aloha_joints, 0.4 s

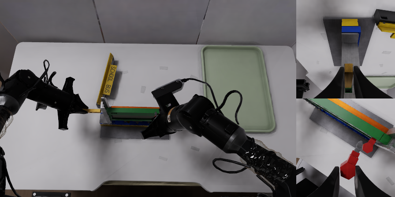R joints 48 89 -73 4 58 16, 236 -32 227, 17 31 -94, 52 -83 -18, 17. L joints 3 96 -60 -35 65 -70, 297 206 157, 0 -53 -85, 100 0 0, 10. Camera 32 2 929, 37 0 -93, 2 -100 1
[0.048, 1.679, -1.053, -0.617, 1.135, -1.223, 0.10, 0.837, 1.553, -1.266, 0.065, 1.005, 0.272, 0.17]

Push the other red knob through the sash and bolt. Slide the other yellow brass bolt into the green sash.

[0.033, 1.675, -1.060, -0.621, 1.137, -1.235, 0.00, 0.837, 1.553, -1.266, 0.065, 1.005, 0.272, 0.00]
